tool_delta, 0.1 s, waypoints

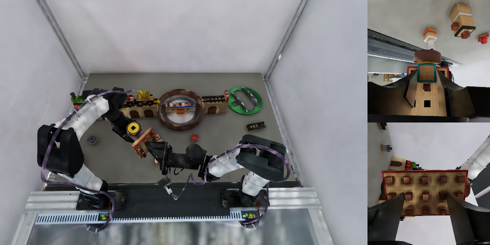R -121 706 332, -100 -2 8, 1 -98 -17, 78. L -181 757 397, 39 90 -17, 63 -13 77, 32. Camera 902, 1 84 54, 100 -2 0

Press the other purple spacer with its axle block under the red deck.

R481525499492491494459 L469492500508481499468
